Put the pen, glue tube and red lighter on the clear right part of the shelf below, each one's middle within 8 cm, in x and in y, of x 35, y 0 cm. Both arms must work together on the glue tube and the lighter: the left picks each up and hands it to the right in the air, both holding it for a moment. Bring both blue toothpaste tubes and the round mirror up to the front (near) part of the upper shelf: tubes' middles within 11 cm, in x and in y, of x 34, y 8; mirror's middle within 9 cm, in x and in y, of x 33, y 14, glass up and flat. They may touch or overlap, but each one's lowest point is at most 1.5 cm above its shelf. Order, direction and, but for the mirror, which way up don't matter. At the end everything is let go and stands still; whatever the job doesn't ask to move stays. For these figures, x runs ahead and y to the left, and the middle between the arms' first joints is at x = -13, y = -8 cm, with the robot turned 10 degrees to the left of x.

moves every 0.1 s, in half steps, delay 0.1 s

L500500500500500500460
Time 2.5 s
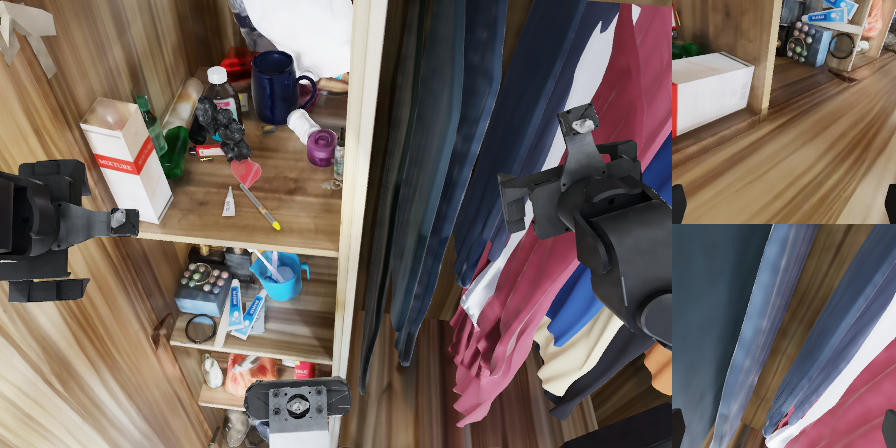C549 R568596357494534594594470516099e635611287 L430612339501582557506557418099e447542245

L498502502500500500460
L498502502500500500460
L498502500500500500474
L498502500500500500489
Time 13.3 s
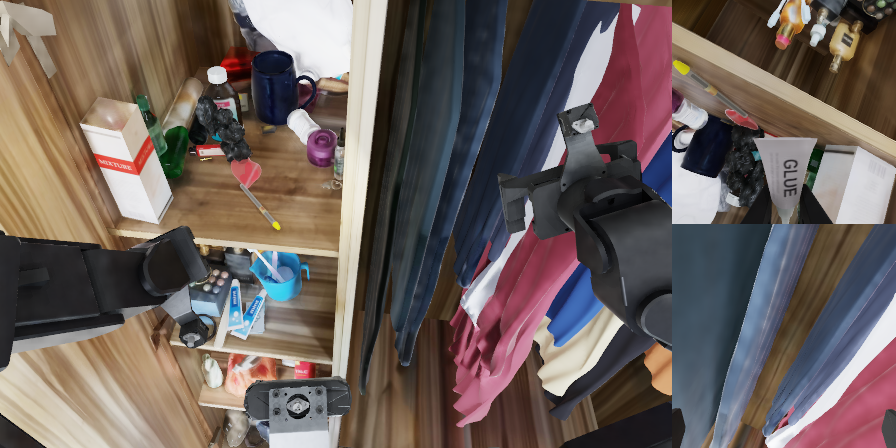C549 R568596357494534594594470516099e635611287 L455633352508561579410538479014e443540269

L500496498
L500496498
L500496498
L500496498
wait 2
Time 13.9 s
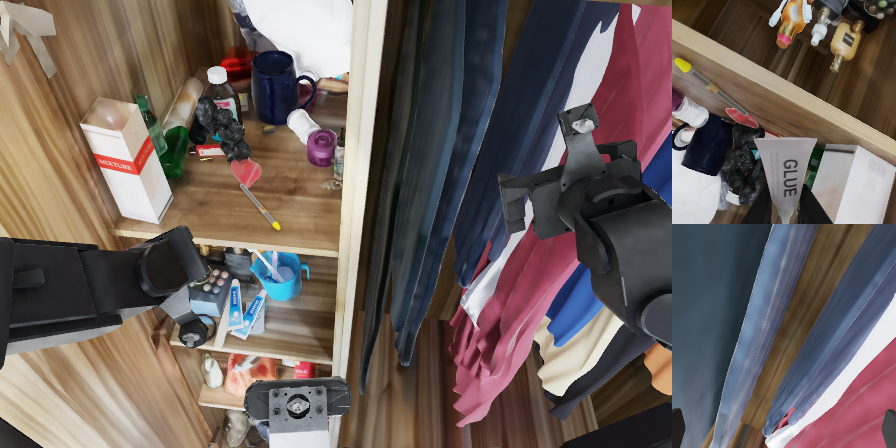C549 R568596357494534594594470516099e635611287 L454632352508561579410539479014e443540269

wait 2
R473506488492488508493
R443512475481476515493
R459496482493486510500
R449498481494482508492
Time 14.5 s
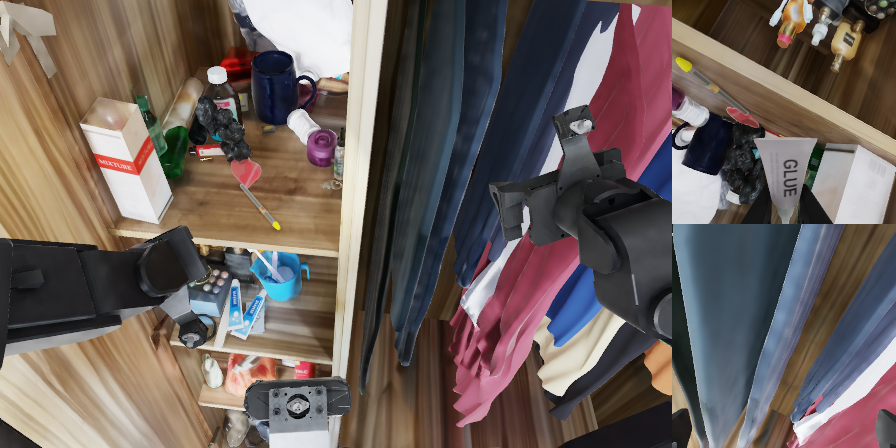C549 R562598355483541590594480527092e634611288 L455632352508561579410539479014e442540269

R434510470483474513492e491480512
R451500479494482508500e494480504
R453498477496482506493
R438512470483476513493
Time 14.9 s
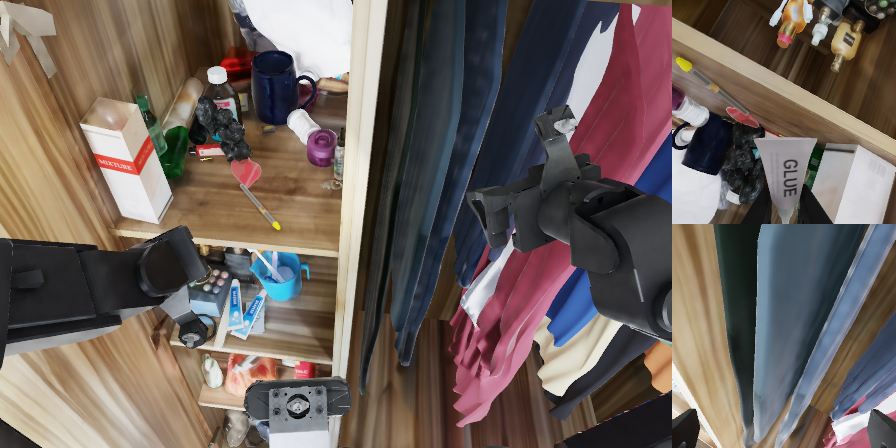C549 R552601350467549581591493541081e633608291 L455632352508561579410539479014e442540269

R453500481494482508500
R451508481492480508492
R439516474481476515492
R455508483490482507500
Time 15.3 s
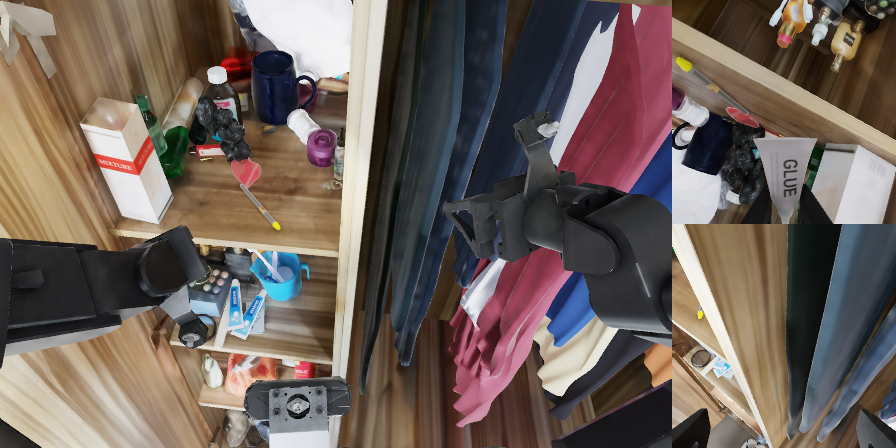C549 R542602345450552570584507554069e632608294 L455632352508561579410539479014e442540269

R453506483490482507493
R441510475481478515493
R455506485490482507500
R455506485489482509492e480522563
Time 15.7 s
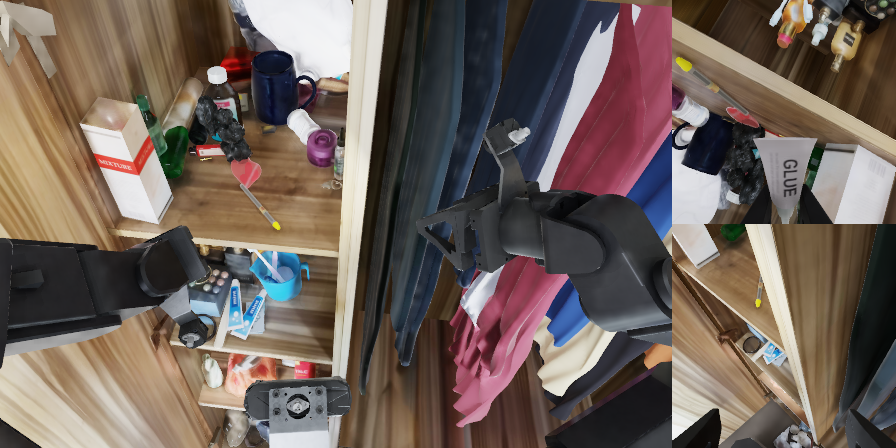C549 R532604341439554558575517564062e629609302 L455632352508561579410539479014e442540269

R443508479481478519492e473536579
R447510481487478511500
R453508485493480510493
R445512483489476517493e452560593
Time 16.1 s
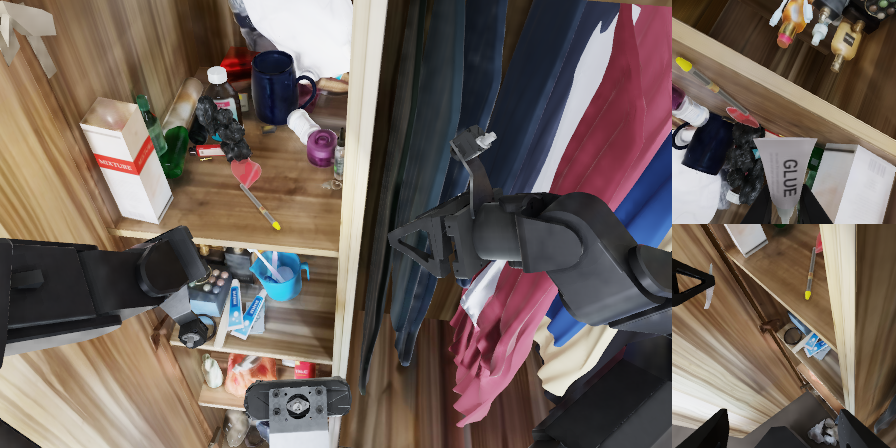C549 R524604338428551546566529570051e624614315 L455632352508561579410539479014e442540269

R447518481487476511500e448556595
R441522483493474512495
R441524485497476516495
R445534487493476512500
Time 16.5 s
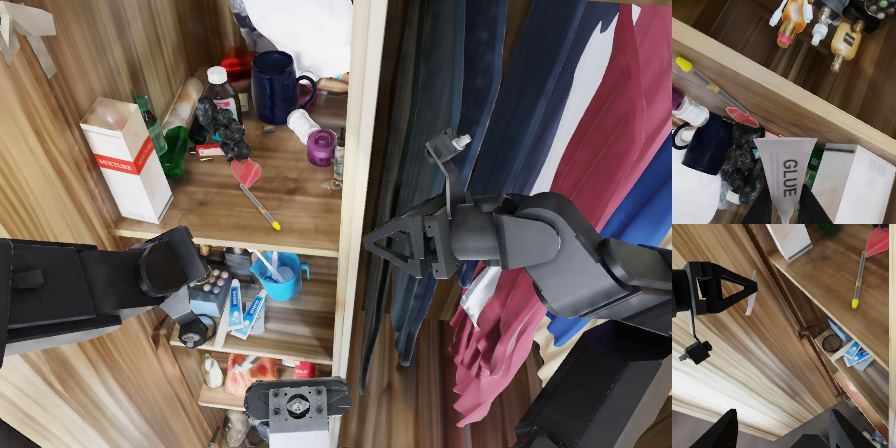C549 R513607337416545531551541576043e615625328 L455632352508561579410539479014e442540269

R441540486500474508500e436580568
R442540499507478512500e434596560
R430550490501470514500
R442552501505480512500
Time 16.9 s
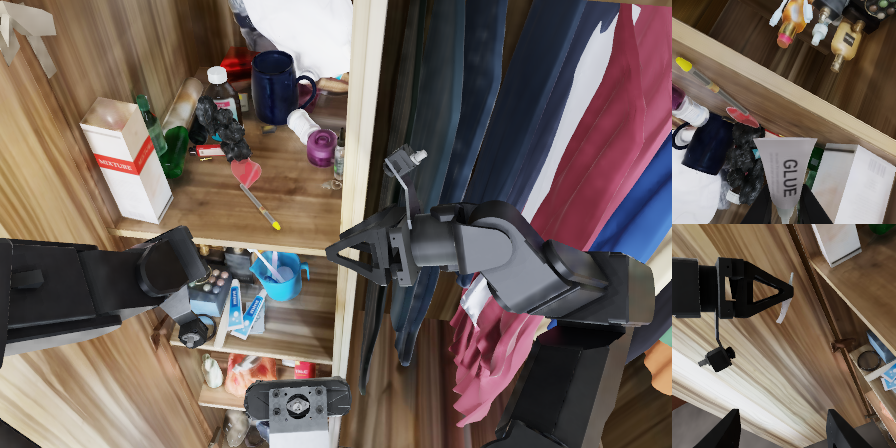C549 R501613336408536518533541585043e606639338 L455632352508561579410539479014e442540269

R443554511503486512500
R437560508501484512500
R456542505500490508500e467558508
R457540512489500513500
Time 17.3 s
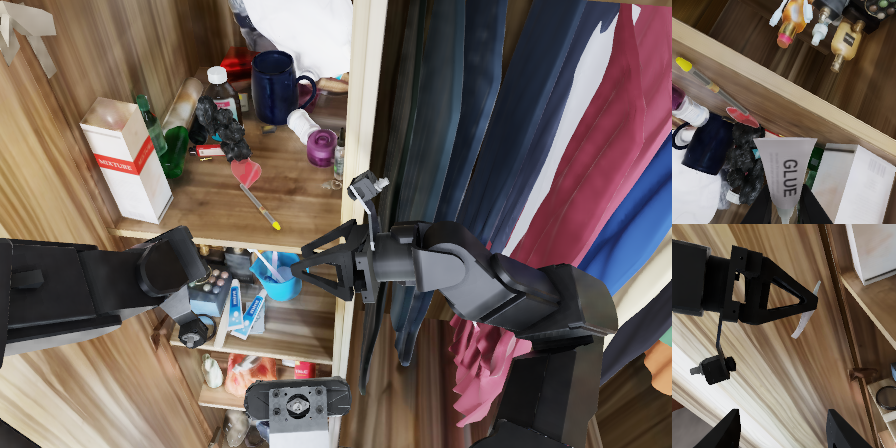C549 R492621337405527512522537590043e600651340 L455632352508561579410539479014e442540269

R445534515491506523500
R440552502485500519500
R442546497483504521500
R446538501479514525500
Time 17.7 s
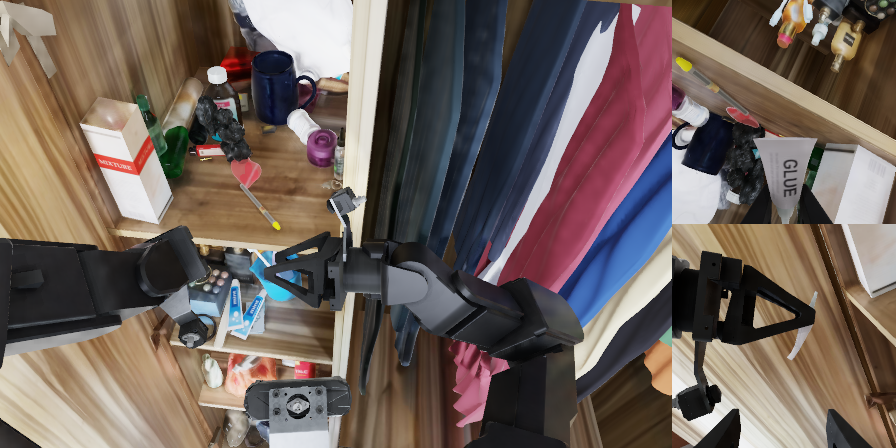C549 R482627342402510519521547586043e589666341 L455632352508561579410539479014e442540269

R443538489476512527500
R445534475480510527500
R447534477478510527500
R447532479478510527500
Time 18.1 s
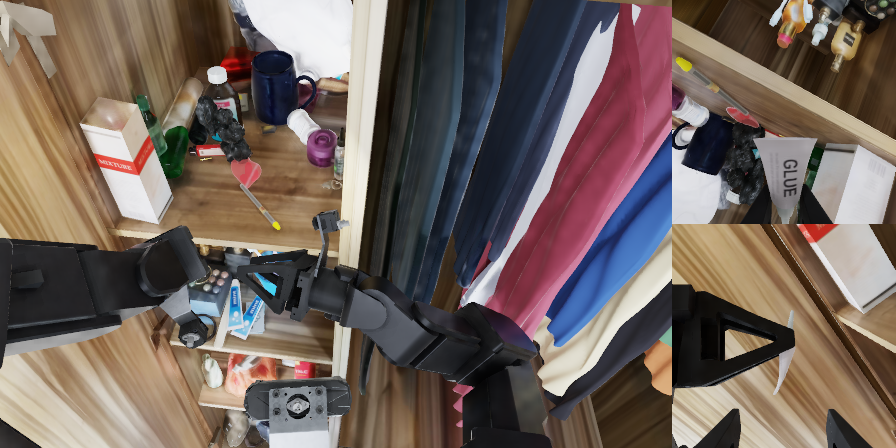C549 R472633343406494532522563574043e575680340 L455632352508561579410539479014e442540269

R445524485481508521500
R446518491485504513500
R460512502491504510500
R465516512492504504500
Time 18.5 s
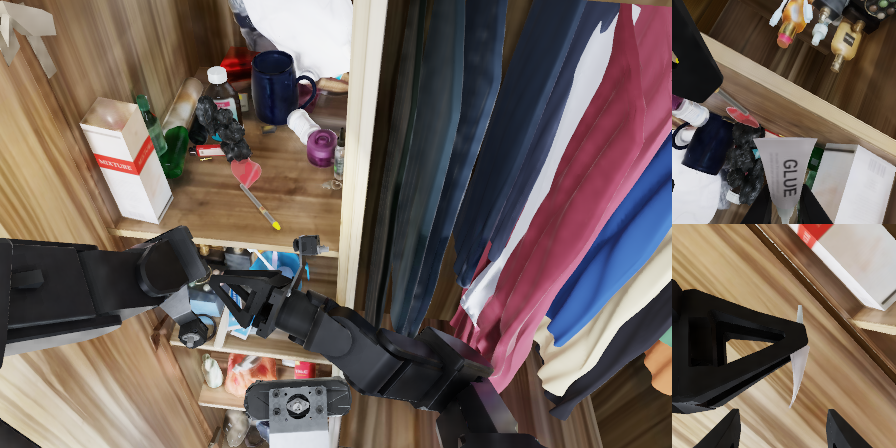C549 R464635342409485539517572568043e562690337 L455632352508561579410539479014e442540269

R469514514494502500500
R469504510
R479504509
R482502507
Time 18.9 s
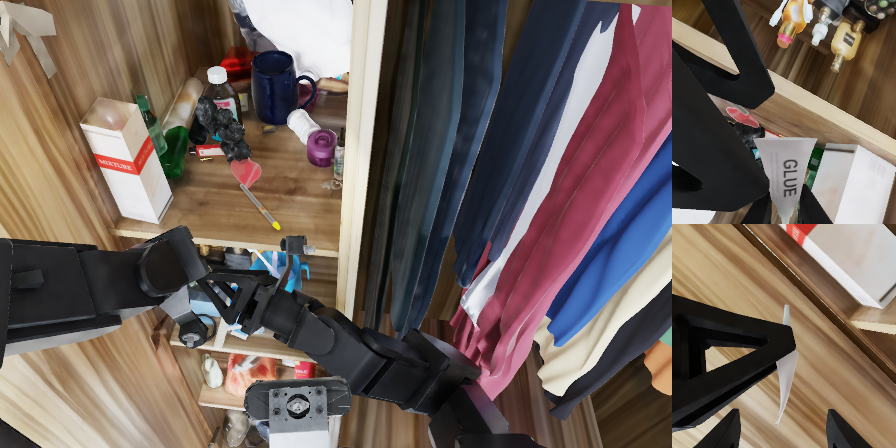C549 R460637344409486540517574566043e558691336 L455632352508561579410539479014e442540269

R480500507
R476498507
R478498507
R480494507
